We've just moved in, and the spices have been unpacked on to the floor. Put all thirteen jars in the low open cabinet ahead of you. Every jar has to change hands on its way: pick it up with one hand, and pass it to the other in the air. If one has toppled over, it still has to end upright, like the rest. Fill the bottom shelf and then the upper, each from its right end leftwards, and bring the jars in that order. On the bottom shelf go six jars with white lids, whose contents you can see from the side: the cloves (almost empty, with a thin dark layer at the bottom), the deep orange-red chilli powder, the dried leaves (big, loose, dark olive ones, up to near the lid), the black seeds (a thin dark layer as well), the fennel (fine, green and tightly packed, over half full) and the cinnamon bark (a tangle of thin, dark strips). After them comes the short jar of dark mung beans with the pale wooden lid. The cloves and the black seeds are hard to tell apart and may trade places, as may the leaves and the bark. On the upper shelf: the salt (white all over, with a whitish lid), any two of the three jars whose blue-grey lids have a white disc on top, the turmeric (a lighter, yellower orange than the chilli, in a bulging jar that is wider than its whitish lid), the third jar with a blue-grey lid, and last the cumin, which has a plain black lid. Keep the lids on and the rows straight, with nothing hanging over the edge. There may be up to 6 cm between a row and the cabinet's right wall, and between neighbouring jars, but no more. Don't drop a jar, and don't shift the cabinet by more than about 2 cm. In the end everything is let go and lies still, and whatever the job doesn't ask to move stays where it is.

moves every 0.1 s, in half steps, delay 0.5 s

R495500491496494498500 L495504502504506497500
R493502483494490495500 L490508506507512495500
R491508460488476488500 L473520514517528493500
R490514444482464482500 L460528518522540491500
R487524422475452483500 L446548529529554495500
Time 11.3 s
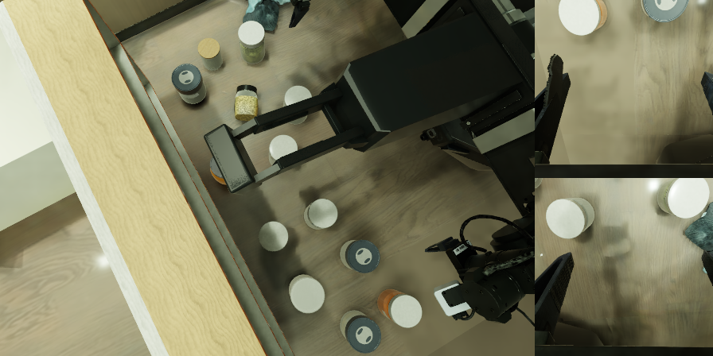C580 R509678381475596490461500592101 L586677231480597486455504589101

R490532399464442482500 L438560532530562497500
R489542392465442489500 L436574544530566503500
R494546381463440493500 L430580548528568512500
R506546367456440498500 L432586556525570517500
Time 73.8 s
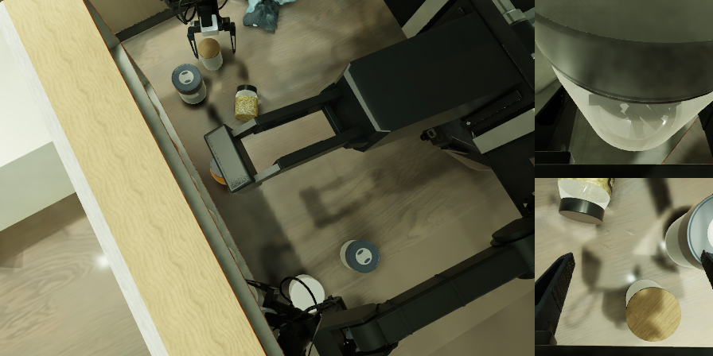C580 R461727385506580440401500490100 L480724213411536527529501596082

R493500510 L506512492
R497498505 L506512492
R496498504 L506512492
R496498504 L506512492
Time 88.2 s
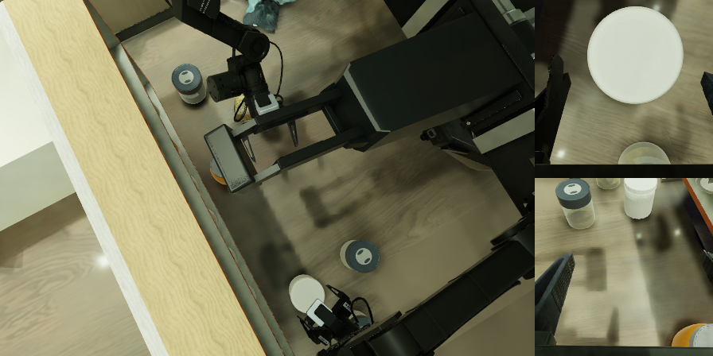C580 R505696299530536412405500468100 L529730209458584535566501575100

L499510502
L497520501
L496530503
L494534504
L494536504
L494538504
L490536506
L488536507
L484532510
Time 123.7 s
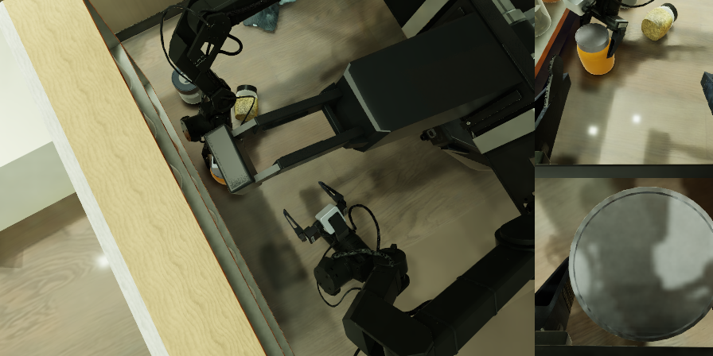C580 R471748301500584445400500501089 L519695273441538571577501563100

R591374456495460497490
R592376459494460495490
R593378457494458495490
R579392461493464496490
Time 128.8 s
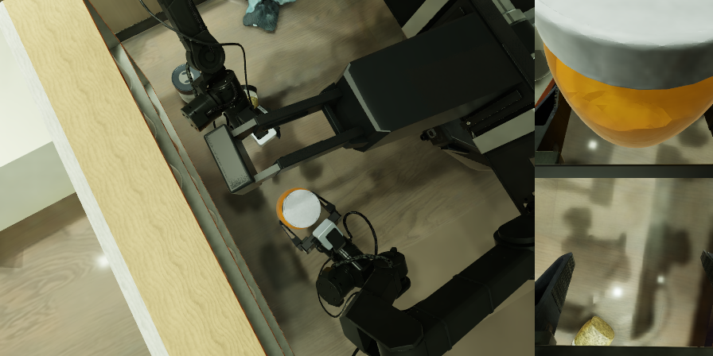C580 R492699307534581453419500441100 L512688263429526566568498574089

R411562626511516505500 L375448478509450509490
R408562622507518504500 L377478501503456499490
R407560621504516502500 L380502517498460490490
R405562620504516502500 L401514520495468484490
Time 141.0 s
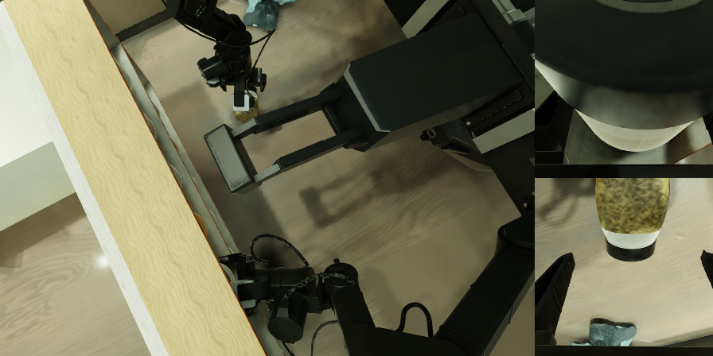C580 R484735357499600499400499503100 L470675226407537494493500600086

L502504501
L502504501
L502504501
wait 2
R503510499 L500502500498500499516
R503520499 L502502501498500499516
R504540500 L502500501500500500512
R503554499 L501490498
R503562499 L512488499
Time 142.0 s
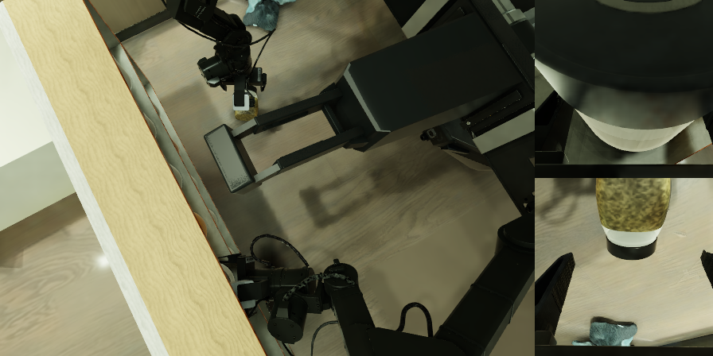C580 R484735357500600499400500503100 L470675226407537494494500600086

R501562498 L521486499
R497560496 L542484501500502500500
R497558496 L559482502499504497500
R497542496 L587486514497514496500
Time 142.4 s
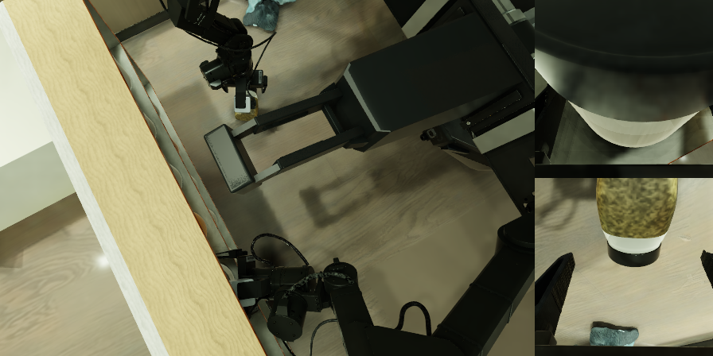C580 R485741357500600500400500503100 L471676227408539493493501600100

R498528499 L606490526497520496500
R496514498499498502460 L614510554496534494500
R495504497499498502460 L609522577496546494500
R497500496499498502468 L597544597498556495500
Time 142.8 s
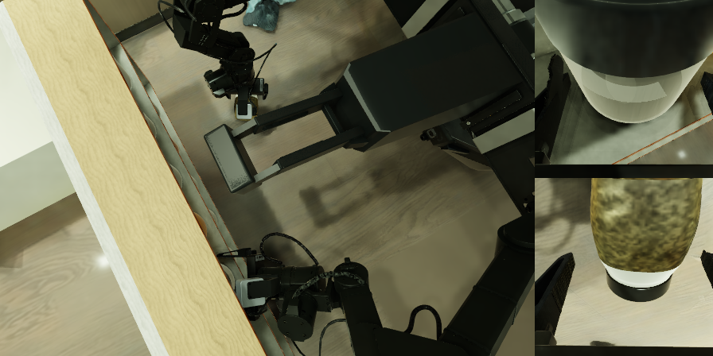C580 R485753357500600500400500504100 L478675227409540495495501600100

R497498496499498502483 L583556608500562496500
R499498497500498500483 L569572617504564496500
R499498497500500500483 L559576619507564499500
R502492492497506496490 L543570602506556501500
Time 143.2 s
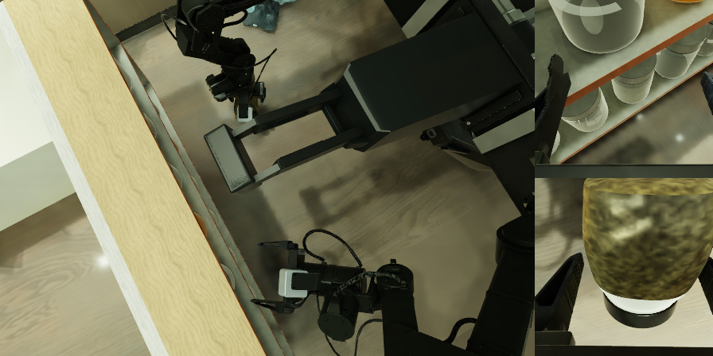C580 R485756357500600500400500503072 L499677237411543514517503598100

R504486487497510492490 L529560586507546504500
R511472470497524483490 L512536557506530505500
R513462455497538474490 L506524537504518504500
R519448434495548464490 L499506515503508504500
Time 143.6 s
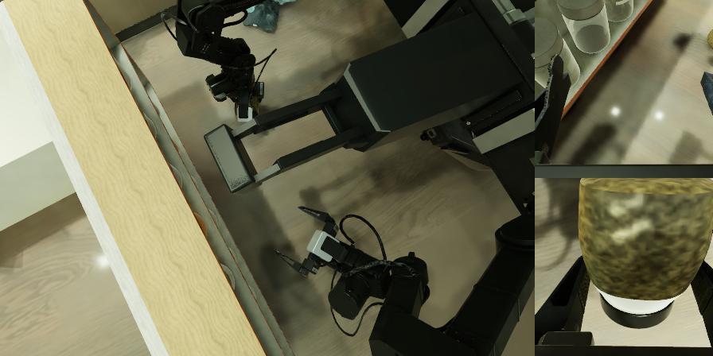C580 R485756357500600500400500503072 L513689261427543553559502581100

R519442425495554460490 L496498504
R521436417497556456490 L495494502
R527434415498556454490 L496494500
R528432411499556453490 L494494499
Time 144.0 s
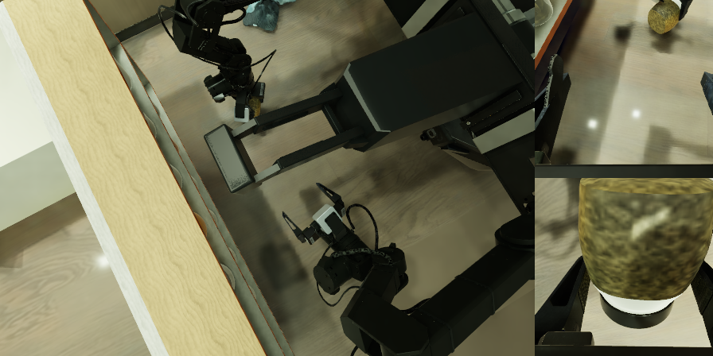C580 R489752354513599500403512521072 L519698274441540571577500564100

R528432411502554452490 L494494499
R526432410502552450490 L496496500
R526430410502552450490 L497496501
R528430411503550448490
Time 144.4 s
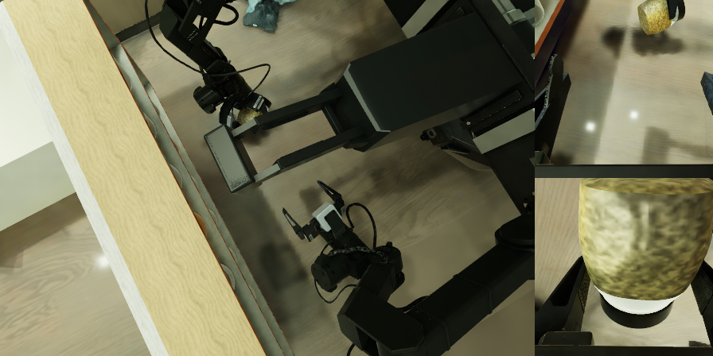C580 R495740340541591488429539558072 L519699274442540571578500563100

R532430413502548445490
R530430412503546444490
R529432414506546443490
R527432413505542440490
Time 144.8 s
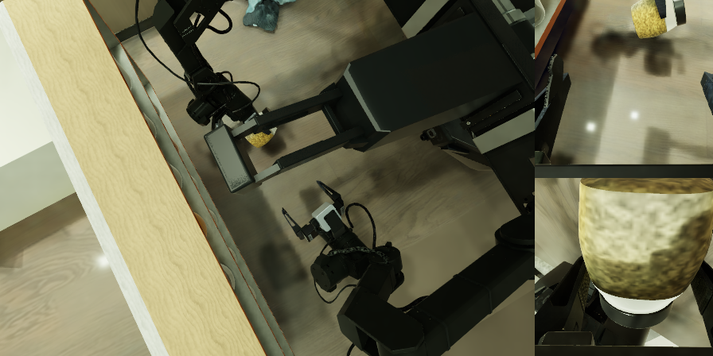C580 R500727323562573470476554581072 L518699274442540571578500563100

R527432415503540439490
R525434419504538437490
R527436424502534436490
R524446438500526442490
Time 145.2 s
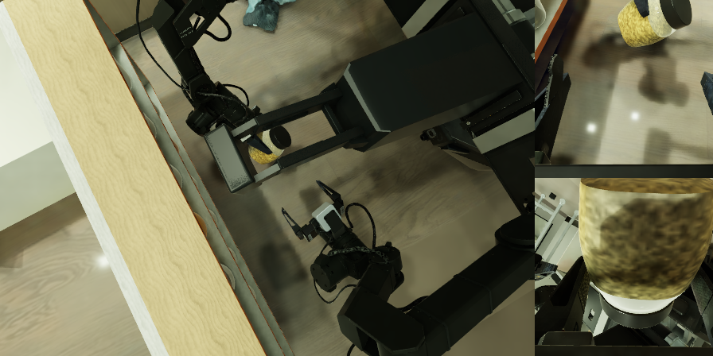C580 R506713306572548449528547584072 L518699274442539571578500563100

R520454450498520450490
R514468467499512466490
R511476478496506480490
R505484489496504489490
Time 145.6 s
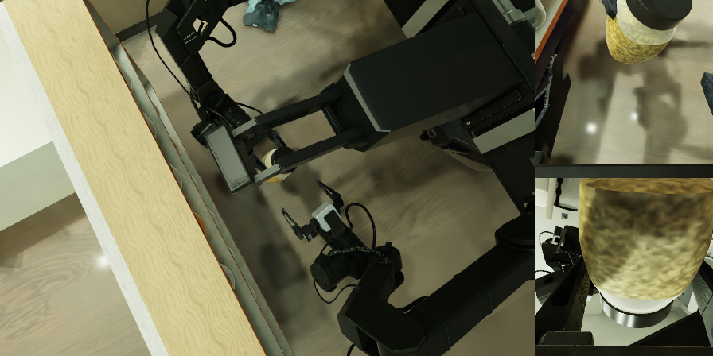C580 R509701290568519430568520571072 L518698274442539571578500563100

R505488494
R505490498
R504490497
R504490497
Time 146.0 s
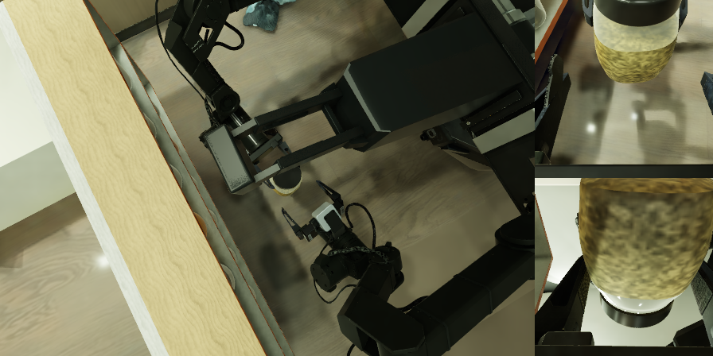C580 R511696283563503423577500563072 L518698274442539571578500563100

R504490497
R504494497
R501496498
hold
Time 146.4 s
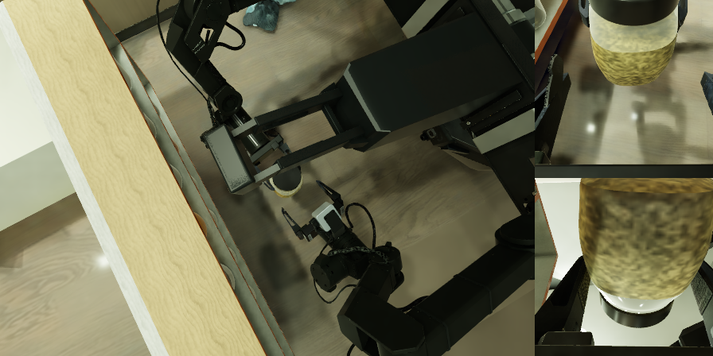C580 R511696282563502422578500563072 L518698274442539571578500563100

hold
hold
L490506511
L480510522
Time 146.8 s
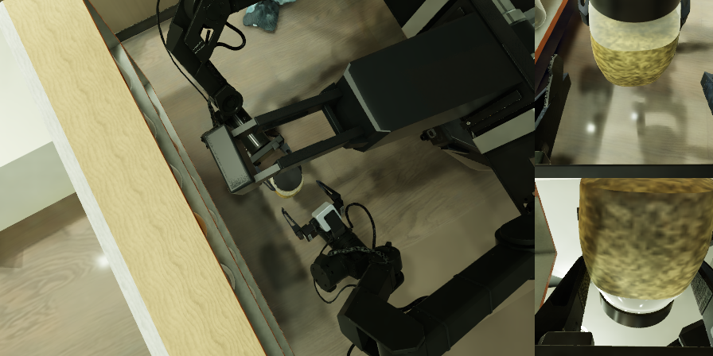C580 R512695282563501422578500563072 L518698274442539571578500563100

L469520540
L461526552
L466522546
L477516533
L489510517498500499460
L498508508498500499460
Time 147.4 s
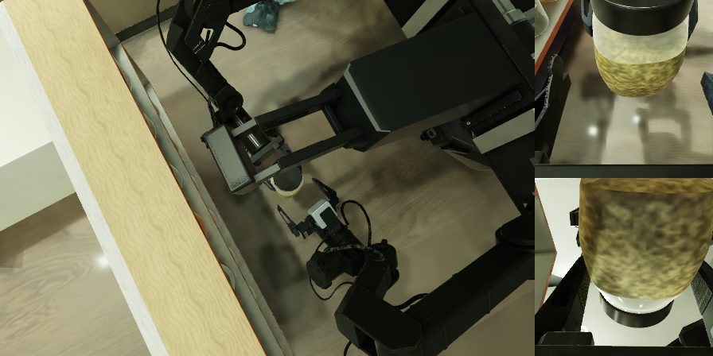C580 R512694282563501422578500563072 L514699278441538571577501563100

L503506504499500497467
L500504500498500499484
L500504500498500499484
L500504500498500499484
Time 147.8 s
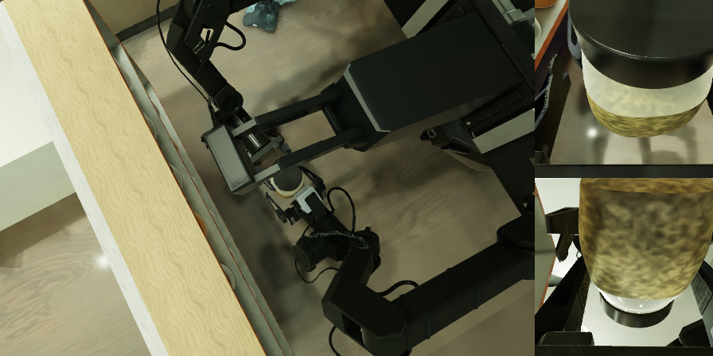C580 R512694282563501422578500563072 L508702285441538571577501563087

L500504500
L500504500
L500504500
L500504500
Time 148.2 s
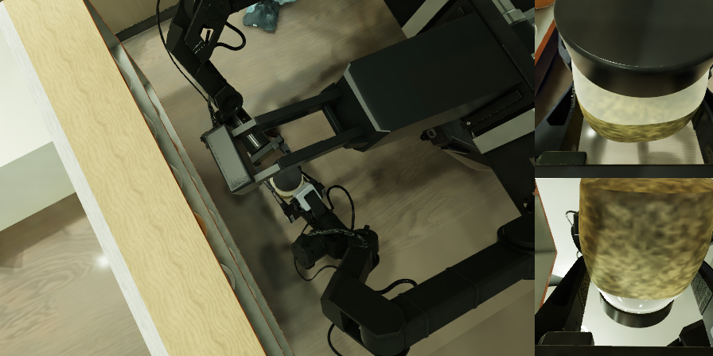C580 R511694282563501422578500563072 L509702285442538572578501563070

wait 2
R502498501500500500530
R502498501500500500530
R499502502501500503521 L501496503
R495508502 L499488502
R485504508 L505486489505498503490
R479500514 L515482478504498504490
R460492540 L529474450502494505490
R447488561 L539464430501488503490
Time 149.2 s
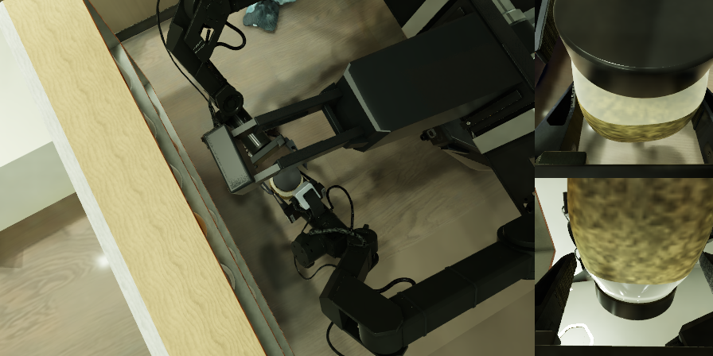C580 R512693282563499422578499563100 L509704285442541571578501563070

R442478585501500503500 L525442401497476501490
R449468599500498500500 L509426386498466499490
R465464597 L487412378496458503490
R475466586 L475412378496454503490
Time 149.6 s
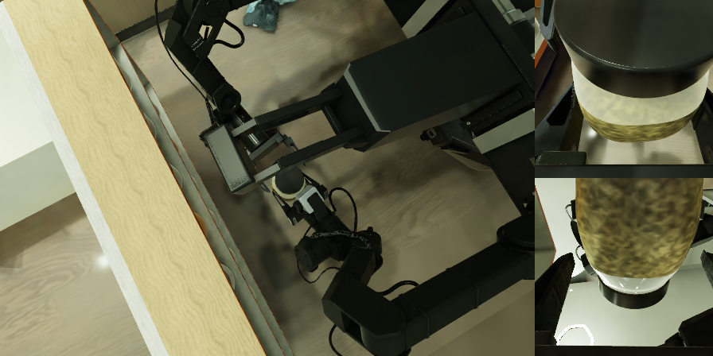C580 R509692285564499423577500564100 L512701281440537571577502564070

R488464574 L465416378496450503490
R495466569507500499500 L457418376498448504490
R498472555 L446430375499448506490
R497480541507504499500 L437438371497446510490
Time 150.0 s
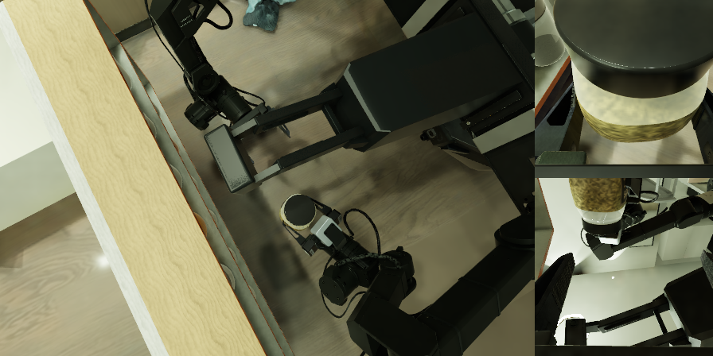C580 R500686303564497424576501564100 L513688260426538556560501580070

R498490526507504499500 L430462371497450510490
R502494519 L425476376498454513490
R500498509 L430498394496466507490
R498502504 L437516411497478501490
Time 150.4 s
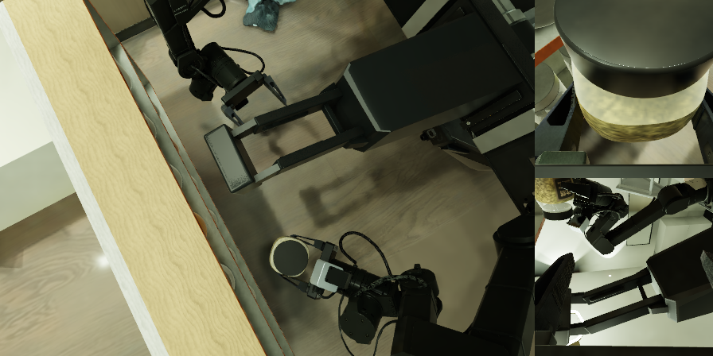C580 R500677317565498424576502565100 L505673236411537527529499596070

L452524434498490495490
R499504502 L461524452495496491490
R499504502 L477518471496498494490
R499504502 L485514481497498496490
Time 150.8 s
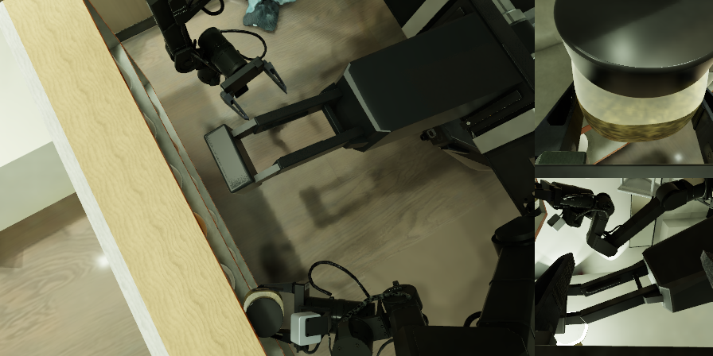C580 R500676321564500423577500564100 L492669212405532498497499600070

L495510491
L500508496
L502508496
L502508496
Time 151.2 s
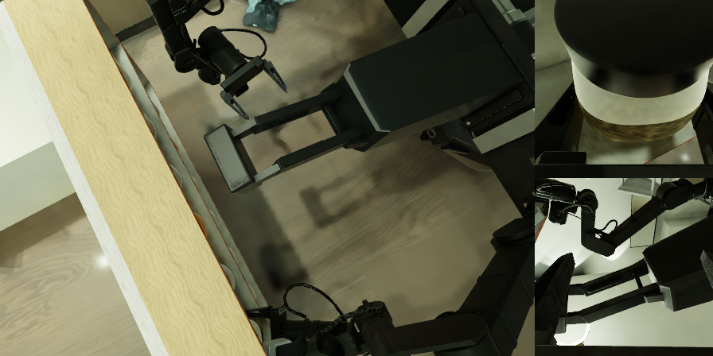C580 R500676321564500423577499564100 L484674202407537493493500600070

L502508496
L504508497
L503508499
L502508501
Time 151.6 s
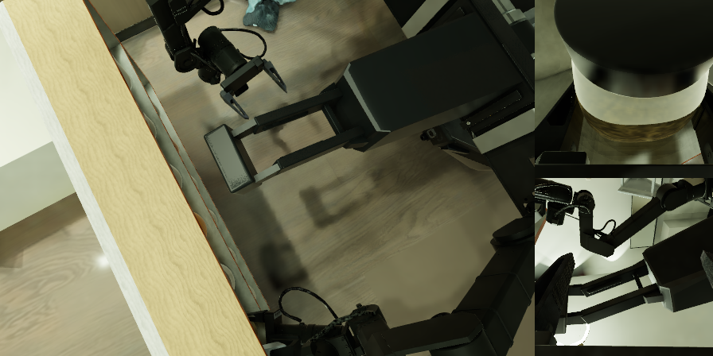C580 R500676321563500423577500563100 L483674202407537493493501600070

L502508501
L502508501
L502506501
L502506501
L502506501
L503506499
L501506498
L502504501501500498522
L502506501501500498522
L502500501500500500516
L498482499
L512480499
L522478500496500503500
L547478503496498498500
L568476507500498496500
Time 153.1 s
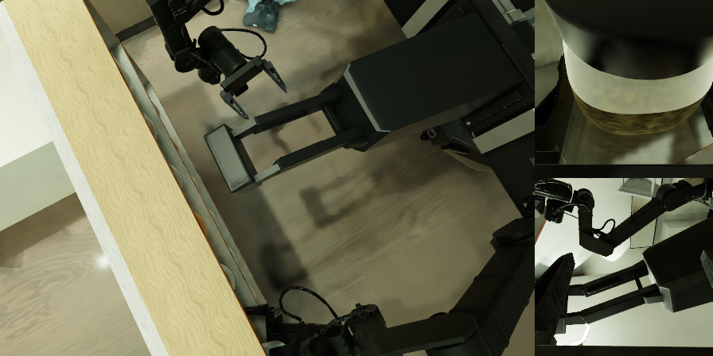C580 R500676321563500423577500563100 L484677202408540494493500600091

L602474515499496488500
L628474521497496483500
L625478531499498479510
L612486535498500477510
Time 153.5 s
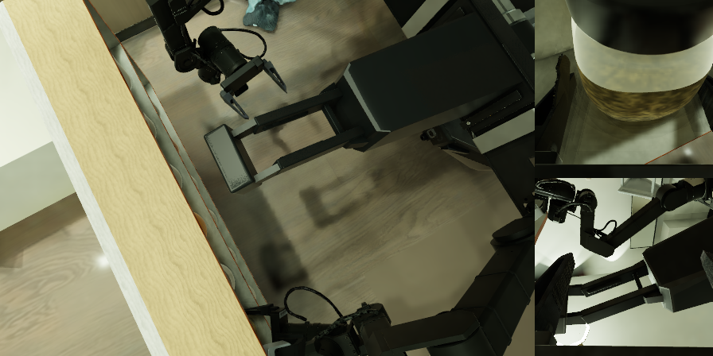C580 R500676321563500423577500563100 L489677201409541491491501600091

L572490536500506482506
L538492532501510489500
L511492519502508496500
L502492510
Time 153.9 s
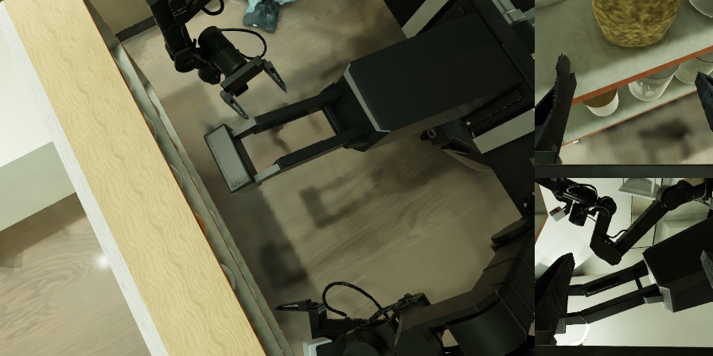C580 R500676321563500423577500563100 L511674205415552489488501599095

L496490503
L496490503
L496490504
L496490504
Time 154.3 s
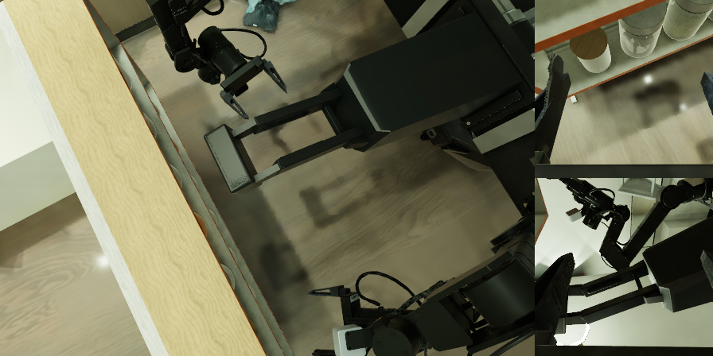C580 R500676321563500423577500563100 L522675210421561493492501600100

L496490503
L499494502
hold
hold
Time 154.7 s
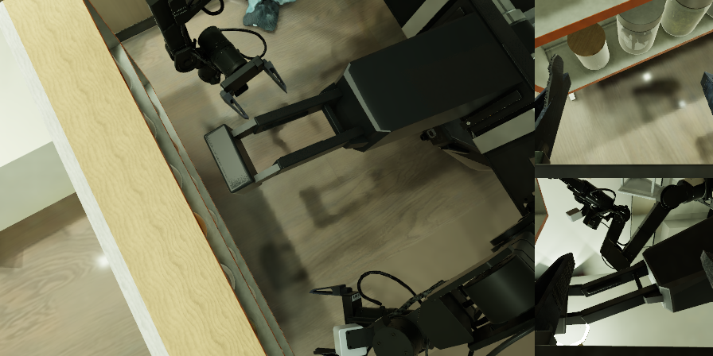C580 R500676321563500423577500563100 L522675210421561493492501600100

hold
hold
hold
hold
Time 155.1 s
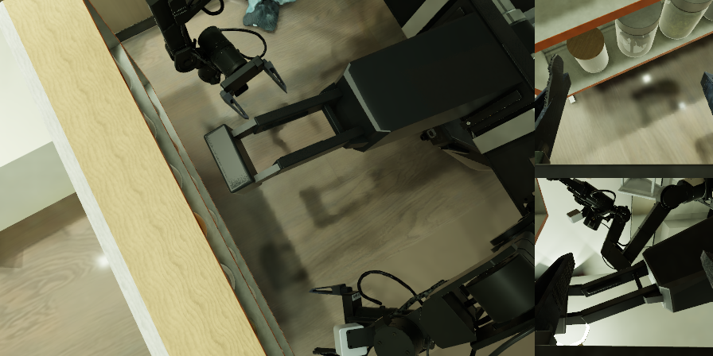C580 R500676321563500423577500563100 L521674211420560494493501600100

hold
hold
hold
hold
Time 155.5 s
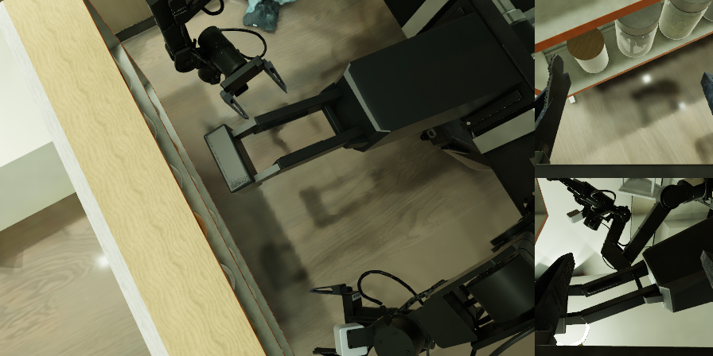C580 R500676321563500423577500563100 L521673211420560494493501600100

hold
hold
hold
hold
